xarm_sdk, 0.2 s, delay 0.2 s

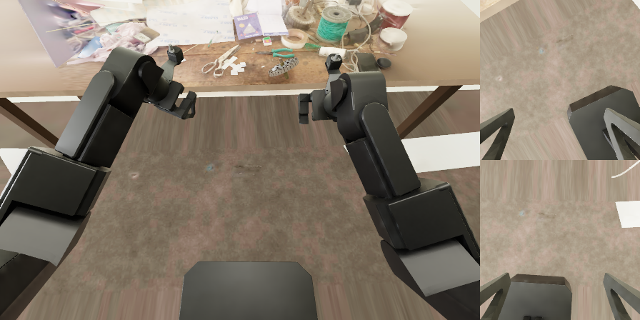R 590 -172 183, 46 3 -89, 6 -100 0, 99. L 613 201 186, 32 -15 -93, -44 -90 -1, 99. Base. Camera 218 27 600, 49 1 -87, 1 -100 -1
right.set_servo_cartesian([590.1, -172.3, 182.6, 179.9, -27.4, 3.7])
right.set_gripper_position(840)
left.set_servo_cartesian([612.5, 201.1, 186.1, -179.6, -20.8, -26.0])
left.set_gripper_position(843)
base.move(0.0, 0.0, 0.0)

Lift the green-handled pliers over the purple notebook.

right.set_servo_cartesian([589.9, -171.4, 183.4, 180.0, -27.6, 3.8])
left.set_servo_cartesian([611.3, 200.3, 184.1, -179.6, -20.6, -26.1])
base.move(8.9, 0.0, 0.0)
